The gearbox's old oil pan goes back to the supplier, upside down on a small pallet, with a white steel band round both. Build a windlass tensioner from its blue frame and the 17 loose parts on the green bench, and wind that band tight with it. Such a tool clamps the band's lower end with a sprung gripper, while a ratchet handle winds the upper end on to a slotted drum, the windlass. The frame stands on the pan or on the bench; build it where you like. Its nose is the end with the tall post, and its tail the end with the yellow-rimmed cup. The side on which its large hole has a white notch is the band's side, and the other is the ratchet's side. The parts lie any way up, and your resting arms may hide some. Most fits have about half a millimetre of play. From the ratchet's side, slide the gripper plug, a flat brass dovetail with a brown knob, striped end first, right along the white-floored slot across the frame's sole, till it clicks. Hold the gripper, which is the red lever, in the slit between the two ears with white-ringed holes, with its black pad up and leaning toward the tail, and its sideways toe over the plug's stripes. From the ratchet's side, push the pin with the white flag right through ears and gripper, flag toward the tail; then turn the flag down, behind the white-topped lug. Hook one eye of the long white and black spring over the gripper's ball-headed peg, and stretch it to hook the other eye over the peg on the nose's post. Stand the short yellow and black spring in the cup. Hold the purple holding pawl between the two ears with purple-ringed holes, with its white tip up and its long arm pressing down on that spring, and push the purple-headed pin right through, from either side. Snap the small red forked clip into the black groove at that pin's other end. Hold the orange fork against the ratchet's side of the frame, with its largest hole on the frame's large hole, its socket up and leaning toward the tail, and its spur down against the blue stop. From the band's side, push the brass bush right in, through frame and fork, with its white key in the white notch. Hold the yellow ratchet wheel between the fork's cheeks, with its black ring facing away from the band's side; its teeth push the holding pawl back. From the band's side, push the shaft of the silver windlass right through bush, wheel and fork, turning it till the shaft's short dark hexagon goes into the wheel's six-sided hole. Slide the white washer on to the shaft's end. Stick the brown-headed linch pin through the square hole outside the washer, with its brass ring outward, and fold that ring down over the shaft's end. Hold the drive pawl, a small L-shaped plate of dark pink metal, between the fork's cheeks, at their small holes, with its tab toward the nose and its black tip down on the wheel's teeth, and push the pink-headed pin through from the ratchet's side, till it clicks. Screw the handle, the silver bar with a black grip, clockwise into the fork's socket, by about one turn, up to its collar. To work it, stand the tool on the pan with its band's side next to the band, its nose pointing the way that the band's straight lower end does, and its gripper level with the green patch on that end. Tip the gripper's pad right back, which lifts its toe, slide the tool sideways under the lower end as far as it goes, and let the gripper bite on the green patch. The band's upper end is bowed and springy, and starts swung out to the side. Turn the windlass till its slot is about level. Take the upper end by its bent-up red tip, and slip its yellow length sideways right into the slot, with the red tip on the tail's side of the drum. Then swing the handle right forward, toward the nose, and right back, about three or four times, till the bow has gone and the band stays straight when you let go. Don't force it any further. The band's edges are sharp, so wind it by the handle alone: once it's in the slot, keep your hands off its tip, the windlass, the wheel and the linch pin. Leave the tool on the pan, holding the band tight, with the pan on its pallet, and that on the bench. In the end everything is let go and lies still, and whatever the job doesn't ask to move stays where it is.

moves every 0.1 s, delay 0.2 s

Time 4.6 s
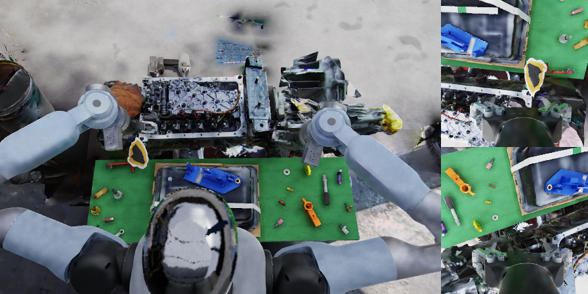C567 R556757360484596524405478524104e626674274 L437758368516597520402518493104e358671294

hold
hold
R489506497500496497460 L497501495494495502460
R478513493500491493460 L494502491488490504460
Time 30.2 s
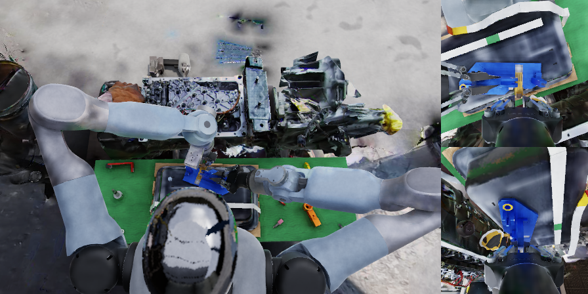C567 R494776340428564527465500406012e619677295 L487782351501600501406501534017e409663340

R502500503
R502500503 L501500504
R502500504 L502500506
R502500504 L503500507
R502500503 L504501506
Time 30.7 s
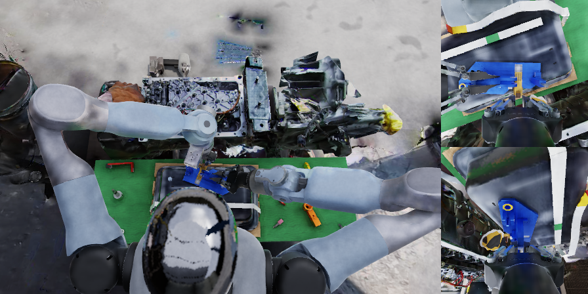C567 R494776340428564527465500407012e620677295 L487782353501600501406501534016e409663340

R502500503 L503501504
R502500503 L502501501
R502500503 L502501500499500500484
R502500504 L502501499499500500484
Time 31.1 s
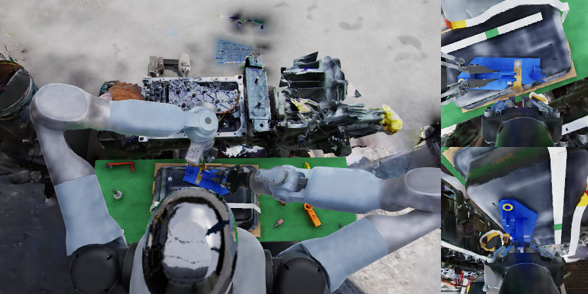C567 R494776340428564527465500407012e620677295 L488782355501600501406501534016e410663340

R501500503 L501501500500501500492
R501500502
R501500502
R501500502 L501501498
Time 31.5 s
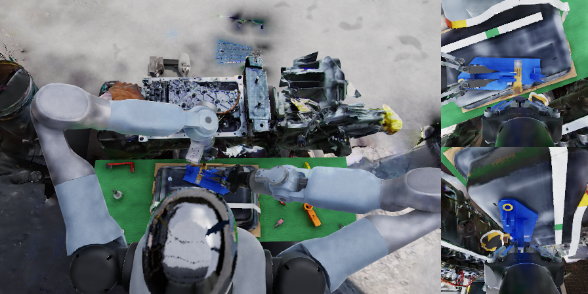C567 R494776340428564527464500407012e620677295 L488782355501600501406501534000e410663340

R501500502 L501500498
R501500502
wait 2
L500500497
L499500495
L498500494
L498500494
L497499495
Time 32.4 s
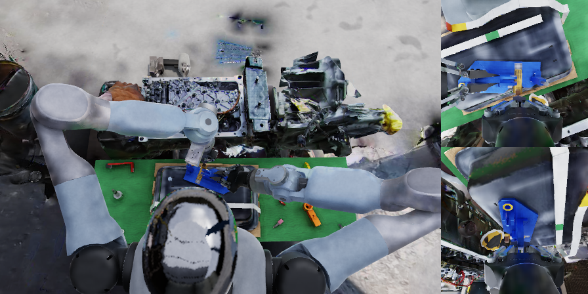C567 R494776341428564528464500407012e620677295 L488783353501600500406501535000e409663340

L497499495
L497500495
L497500495
L496500496
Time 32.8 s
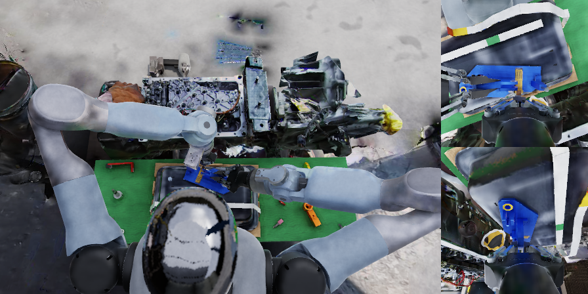C567 R494776341428564528464500407012e620677295 L487783350501600500406501535000e408663340

L496500496
L496501494
L496501493
L496501492
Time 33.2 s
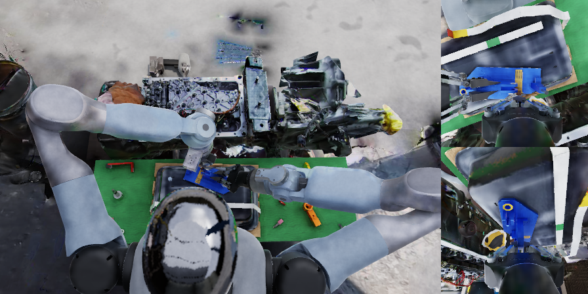C567 R494776341428564528464500407012e620677295 L487782350502600502406501534000e408663339

L500500500500500500500
hold
hold
hold
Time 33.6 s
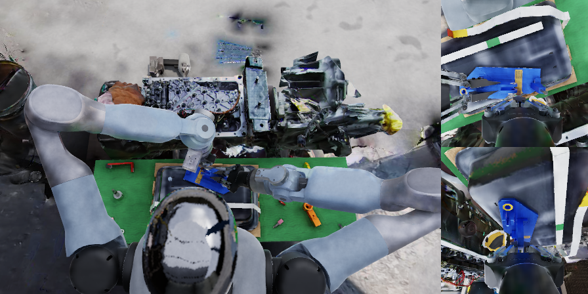C567 R494776341428564528464500407012e620677295 L487782350502600502406501534000e407662339

R500500500500500500514
R500500500500500500510
R500500500500500500507
R498500497
R498500497
R499500497
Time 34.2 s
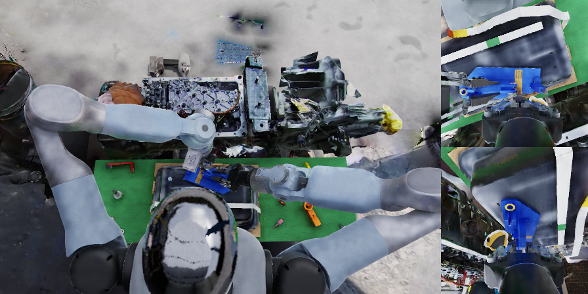C567 R495776342429564528464501407021e620677295 L487782350502600502406501534000e407662339

R499500497
R498500497
R498500497
R498500497
R499500497
R499500497
R499500497
R499500497
R499500497
R499500497
R499500498
R499500498
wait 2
R502498498 L500491501
R504496497 L501482503
R506495497 L496474508502494498500
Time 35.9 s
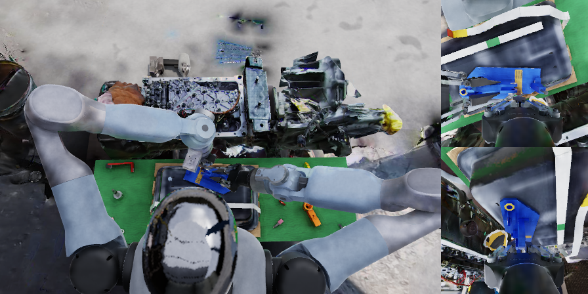C567 R495776341429564528464501407021e620677294 L487781349502600501406501534000e406661338

R506495497 L490471512503488496500
R507494497 L482473512503484496500
R507494497 L479476511503482495500
R509492496 L475481510503480495519
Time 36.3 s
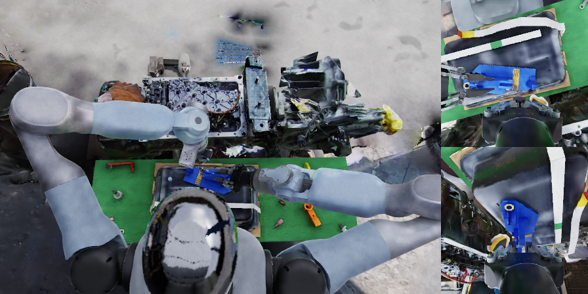C567 R497773340429564528464501407021e622677289 L482772350505600502402504520000e399658333

R511490495 L472484509502480495519
R512488495 L471487508502481494516
R512488495 L470489509502481494505
R511487496500498500500 L469492507501480494500
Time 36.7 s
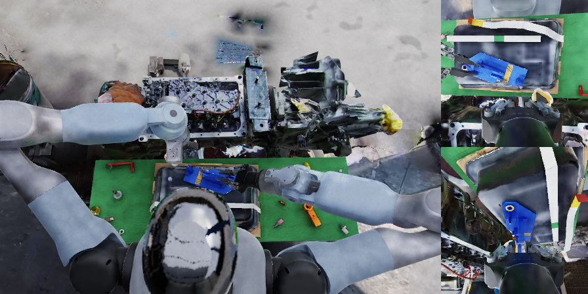C567 R502770338429564528464501407021e625677280 L472767353511599506401512493018e384658323

R509485498500497499500 L469493507501480494500
R509482502500496498508 L467496506500480494500
R509481503500495499508 L467498506500481494500
R510481506501495499506 L466501506500481494500
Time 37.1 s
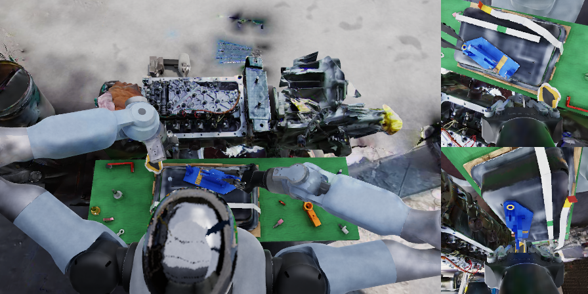C567 R505764336428565524469500405023e628678271 L459765354518598509408520465019e370663309

R511482506501495498500 L466503506499480494500
R508480507501494498500 L465506507499480494500
R506480509501494498500 L465508507499480494500
R505480510500494498500 L465510507499480494500
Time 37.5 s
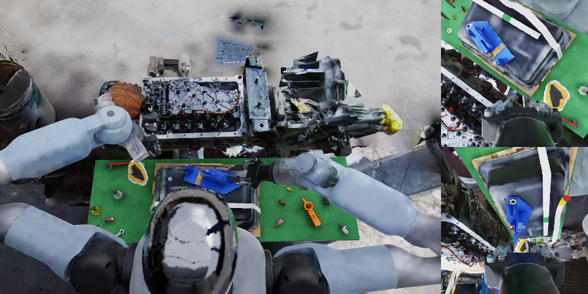C567 R508756337427567517477501403028e628677268 L446767355523597512423526442019e359672294

R504480510500494498500 L465511508498480493500
R504480510501494498500 L465514508498481493500
R504481510501493499500 L465517508498480493500
R503488508500496500500 L477511506499488496500
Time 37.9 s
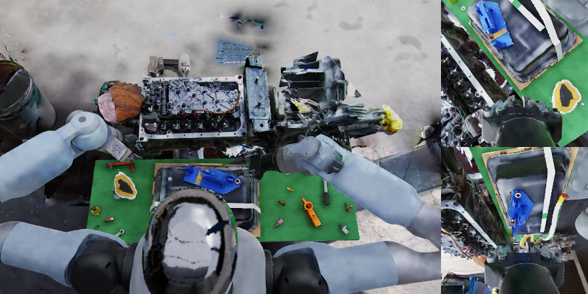C567 R509748339428568510487501401028e627673271 L433772356529594515444530423019e353682279

R503488509500497499500 L478512506498488496500
R501485506500494499500 L474516507497484494500
R501488508501496499500 L477514505498487496500
R502489508500497499500 L478516505498488497500
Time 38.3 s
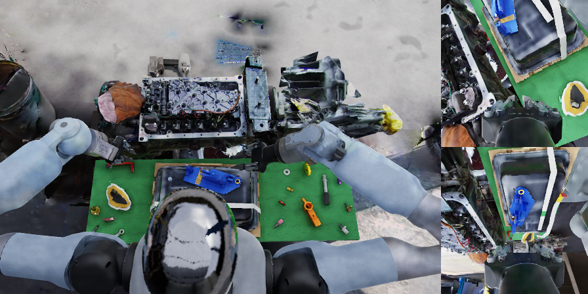C567 R510743341428569504496501400028e625669274 L424778357534592518463530412019e351688270

R501485507499495499500 L475520507497485495500
R501488508501496500500 L477517504497488496500
R502489508501496500500 L478518505497488496500
R502487506500494500500 L478522507497485494500
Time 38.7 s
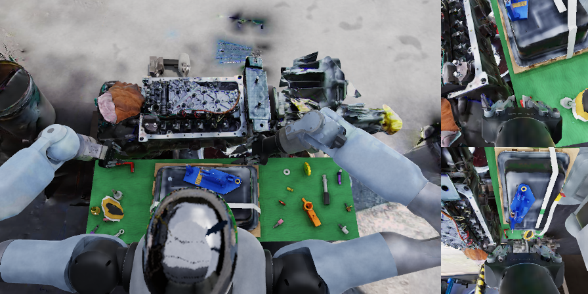C567 R510738344428570500501501400028e623665278 L417785357537591519479528406019e350691265

R501489508500496500500 L479520504497488496500
R501491507500497500500 L482519503497490497500
R501491504500496500500 L484518506497489496500
R501491505500497500500 L482520504497490497500
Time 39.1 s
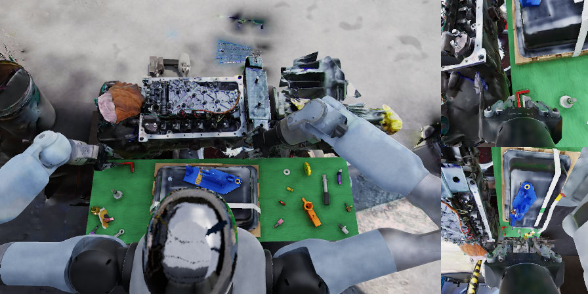C567 R510734345429570495508501400028e621662281 L412792359541589522497525403019e350692264

R501493505500498500500 L486514504498493498500
R500494504500498500500 L492512503499496499500
R500494504500498500500 L495511504
R500495503500498500500 L496510503500498501500
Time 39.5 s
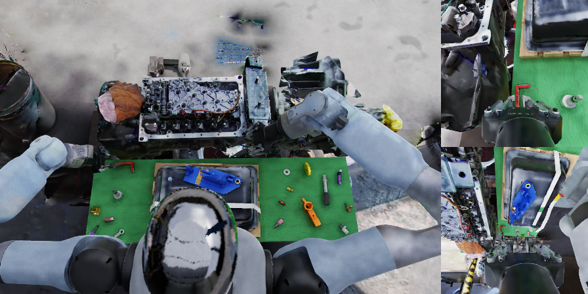C567 R511731346429570492513501401028e620660283 L408799359543587523508522403019e350691266

R500496503 L496508503
R500496502500498500500 L496506503
R500497502 L497505503
R500497503 L497505503
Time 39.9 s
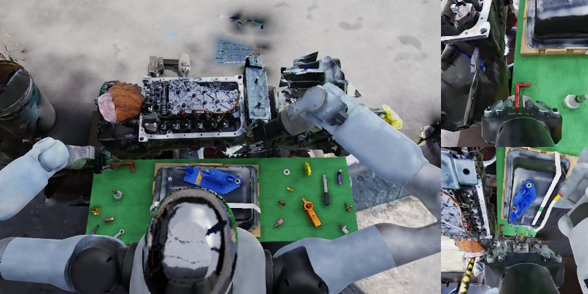C567 R511730346430570490515501401028e619659284 L408802359542588523509521403019e350690269

R500498502500499500500 L497505503500499500500
R500497502 L496505503
R500498502 L496503503
L497501502
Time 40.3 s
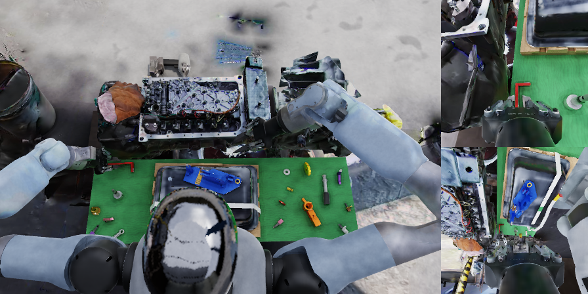C567 R511729347430571489517501401028e618658285 L408804360543587523510521403019e351689270

L497500503
L497499503
L497499503
L497499503
L497499503
L497499503
L497499503
L497499503
L498499502
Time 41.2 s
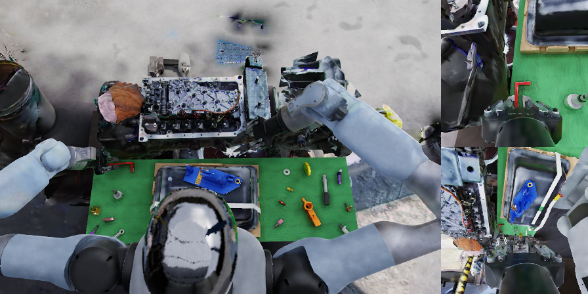C567 R511728347430571489517501401028e618658285 L408805360543588523510521403019e351689271

hold
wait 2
L507500502499499500500
L513501503499498501500
L516502501499499501500
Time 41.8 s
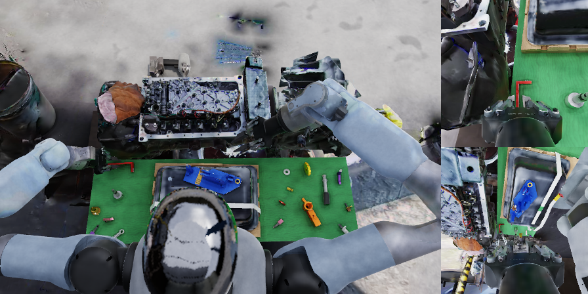C567 R511728347430571489517501401028e618658285 L407805361542588523511521403019e351689272

L511502498
L508504499
L507506500
L507507499498500500500
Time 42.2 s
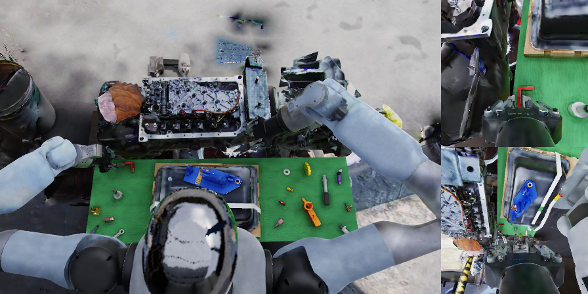C567 R511728347430571489517501401028e618658285 L412805362541588524512521403019e351687276

L505506498
L503506499
L503508499
L502506499
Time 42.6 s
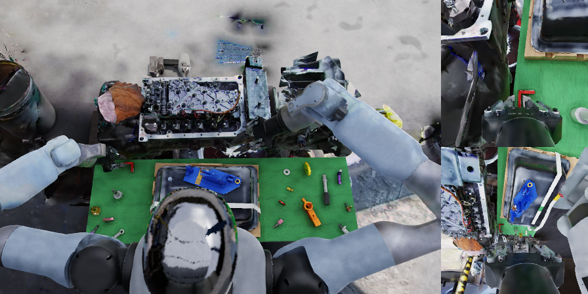C567 R511728347430571489517501401028e618658285 L414807363541588523512519403019e352686279

L501504498
L500502498
L500502498500500500481
L500501498500500500481
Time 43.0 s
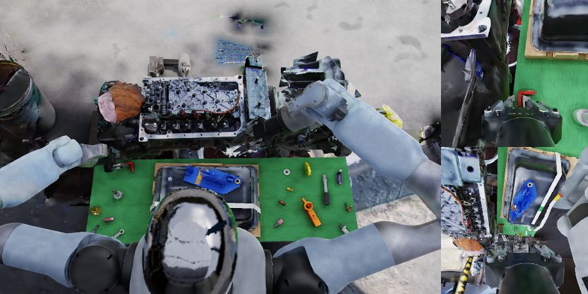C567 R511728347430571489517501401028e618658285 L414808363541589523512519403019e352686281

L501501498500500500489
L501501498499500499495
L501501498499500499495
L500501498500500500495
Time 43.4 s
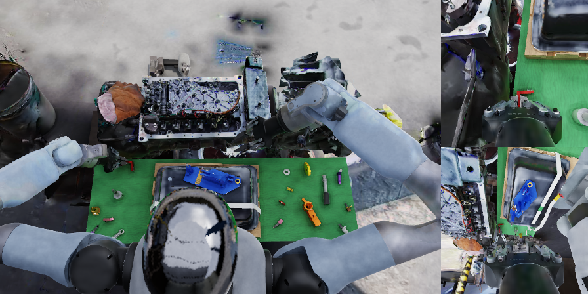C567 R511728347430571489517501401028e618658285 L414808363541588523513519403006e352686281

L501502498
L502501498
L502501498
L501501497
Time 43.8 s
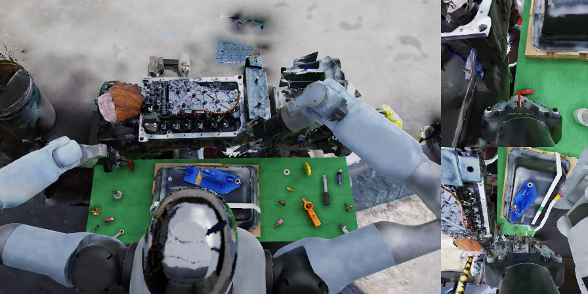C567 R511728347430571489517501401028e618658286 L414808363541588523513520403006e352686280

L501501498
L501501498
L502501498
L501501498
L501501498
L501501498
L501501498
L502501498
L501501498
L501501498
L501501498
L501501498
L501501498
L501501498
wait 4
R499501500 L500492499
R499502499 L500484500
R498502499 L505470503502503498495
R498503499 L510461504503505497495
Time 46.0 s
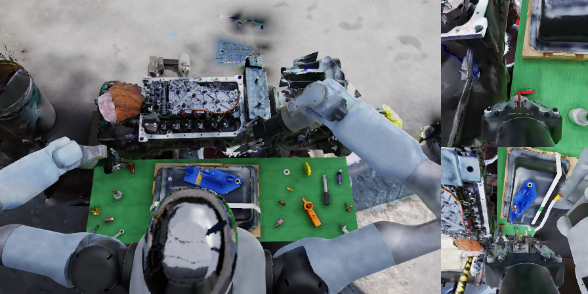C567 R511729347430571489517501401028e618658286 L414807360541589521512517402006e352687278

R498503499 L509467505504504497495
R498502498 L513469504505507497495
R498502498 L517467499506510496495
R498502498 L519464500507511495495
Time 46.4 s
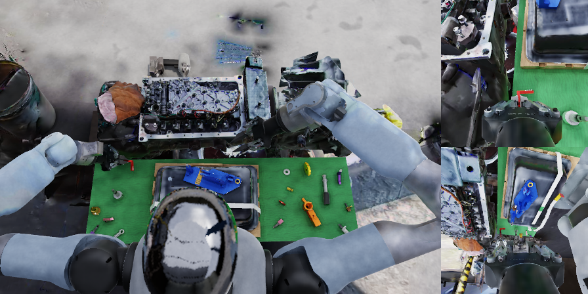C567 R510729348430571489517501401028e618658286 L418795359545587520505520402006e351689270

R497503498 L520465499508511495495
R497503498 L520465499509511496495
R498502498 L518469498508510497495
R498502499 L518469498509511497495
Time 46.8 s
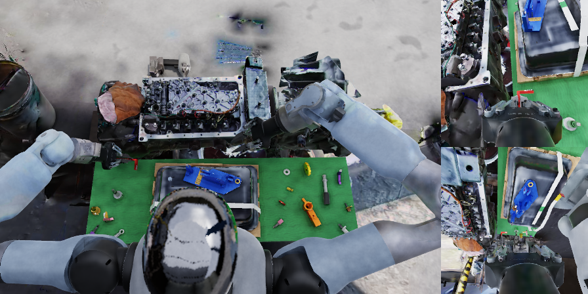C567 R509730347430571489517501401028e618658286 L426783357554582519491529405006e350692264

R497503499 L520468497511512497495
R498502498 L516474499509509498495
R498502498 L518474498510510499495
R497502498499499500500 L520471496512513499495
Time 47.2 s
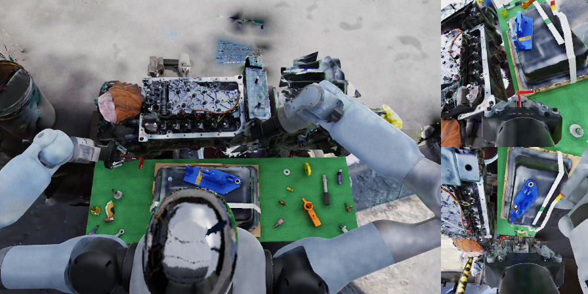C567 R509731347430571489517501401028e617658287 L433773354559578520478539411006e350695260

R498502498 L515477498509509499495
R499502500 L514479499509508500495
R498502500 L518476496513512500495
R498503500 L523473495515514501495
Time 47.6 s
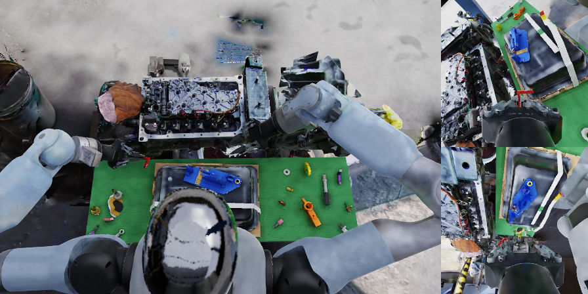C567 R508731347430571488518500402028e617658288 L439765352562575521466550420006e351697257

R497503499 L522474495515513501495
R497503499 L522475495515514502495
R497503498 L521477496515514503495
R497502498 L521479496515514503495
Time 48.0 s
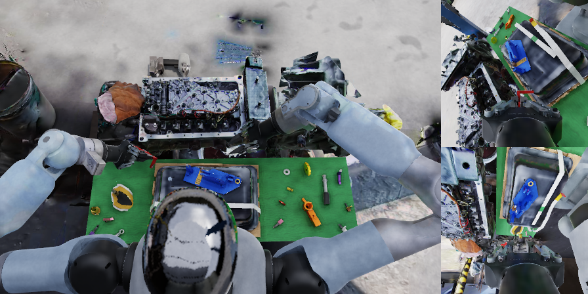C567 R507732347430571488517500402028e617658289 L448757349565573522451563440006e351698256

R497502498 L520480495515514503495
R497503498 L519482495515514504495
R497503498 L519483496514514505495
R497503498 L519485496514514505495
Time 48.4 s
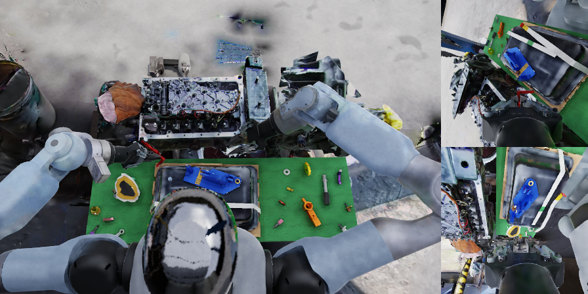C567 R507733347430571488517500401028e616658289 L456751347565572524437569464006e351697258

R497503498 L518486496514513506495
R497503498 L517487496514513506495
R497502498 L517487496514515506495
R497502498 L516489496513515507495
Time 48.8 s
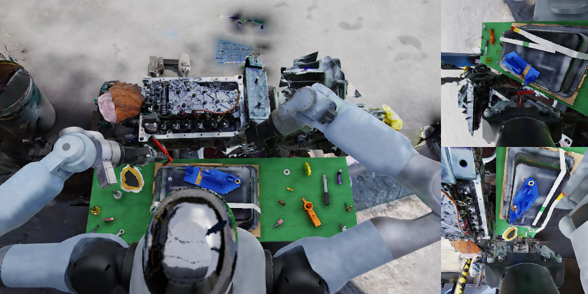C567 R506734347430571488517500401028e616658290 L463747344564573525427567490006e350693263

R497502498 L516490497512514507495
R498502498 L515491497512514507495
R498502498 L514492498512515507495
R498502498 L514493498512515508495
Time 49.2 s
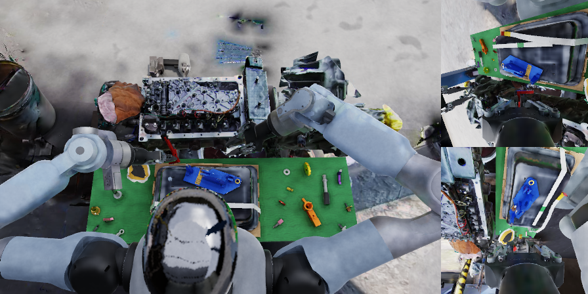C567 R505735347430571488517500402028e616658290 L469744343561576524421559516006e351687271

R497502498 L513494498511515508495
R498502498 L512495497510515508495
R498501498 L511496499510515508495
R498501499 L512496499510516509495
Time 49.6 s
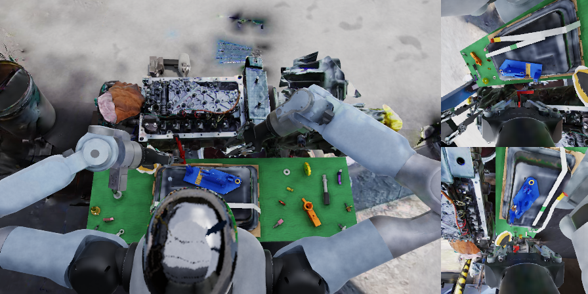C567 R505735346430571488517500402028e616658291 L474743341557579522421545540006e353679280

R498502499 L511497499509516509495e513470524
R498502499 L510498501508515509495
R498502498 L508499502508515509495
R497502498 L508500502507516509495
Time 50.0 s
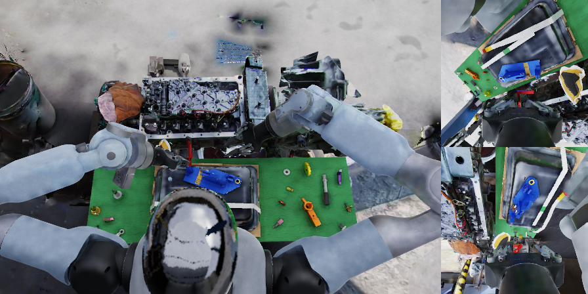C567 R504736347430571488517500402028e616658291 L478744340551584519428529562006e358669290

R497502498 L508501502506516509495
R498502498 L508501503506516509495e524463517
R498501498 L507501503505516508495e530452512
R498501498 L504502505505516509495
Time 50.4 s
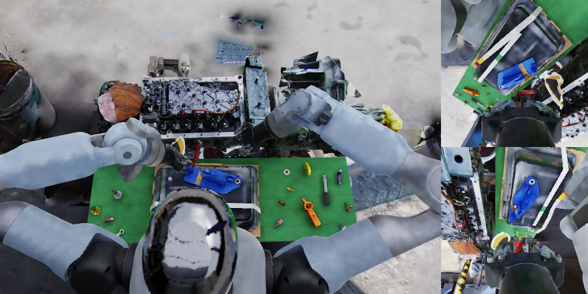C567 R504736346430571488517500402028e615658292 L482745339544589515442515580006e366658299

R498502498 L503503506505515510495
R498502499 L504504505504516509495e537461510
R498502499 L503504505503516509495e538464509
R498502499 L502504507502516509495
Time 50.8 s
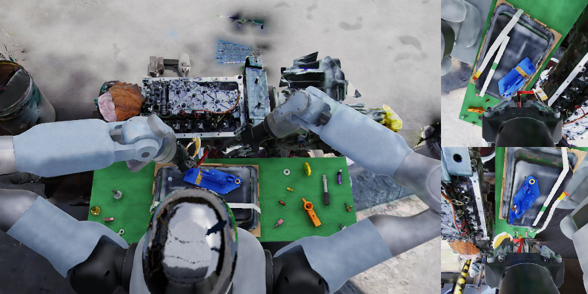C567 R503737346430571488517500402028e615658292 L484748338535593509462505593006e378643305

R498501499 L503504506501517509495
R498501498 L505506505500509505495e531480507
R498501498 L505507505e525480500
R498501498 L502506505
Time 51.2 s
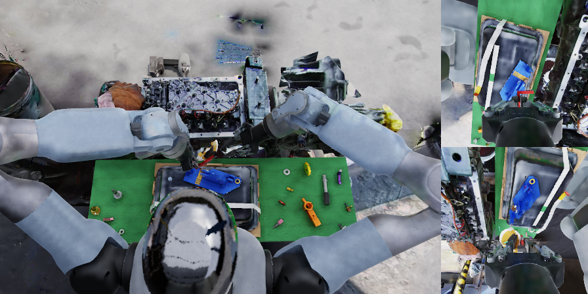C567 R503737346430571488517500402028e615658292 L485751339526597503482502598006e390634309

R499501499 L502504504
L503503504e519484495
R499501499 L503504503e524479492
L500502505
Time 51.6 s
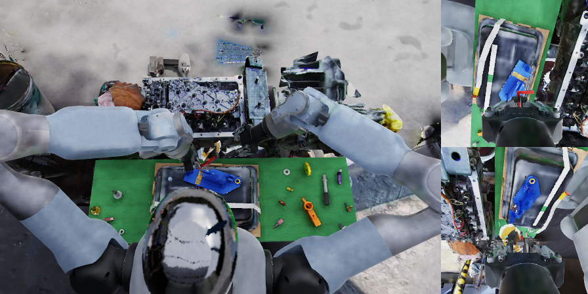C567 R502738346430571488517500402028e615658292 L486754339526596503482502598006e397630310

L501502504
L503502504e520486494
L502501503e519486493
L499498505
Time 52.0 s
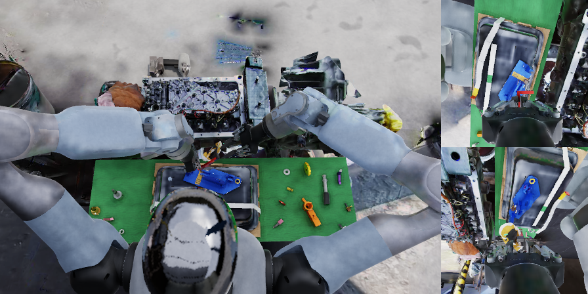C567 R502738346430571488517500402028e615658293 L486756339526596503481502598006e403625309

L501497504
L502496503
L502496503
L502497503
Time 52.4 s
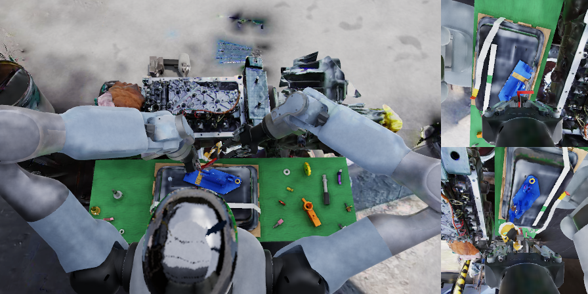C567 R502738346430571488517500402028e615658293 L485756340525597504481501598006e406623308

L502497503
L502497503
L502497503
L502497503
L502497503
L502498502
L501499501
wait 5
R497504499
R495508498500499500500
R495509497499498499500
